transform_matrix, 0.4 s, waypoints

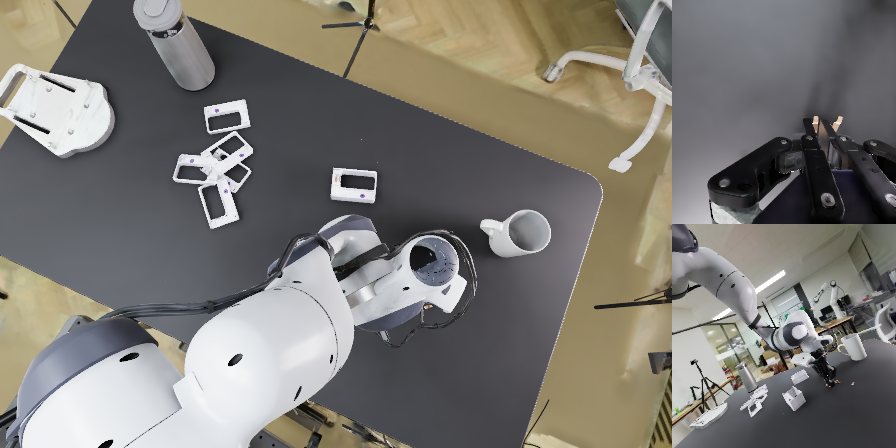R 529 -248 13, 0 0 -100, 74 67 0, 12. Camera 400 -163 964, 18 9 -98, 47 -88 0
matrix: -0.668 0.744 0.004 0.529 0.744 0.668 -0.003 -0.248 -0.005 0.001 -1.000 0.013; gripper: 0.012

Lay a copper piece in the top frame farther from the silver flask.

matrix: -0.675 0.738 -0.001 0.529 0.738 0.675 -0.002 -0.248 -0.001 -0.003 -1.000 0.014; gripper: 0.000
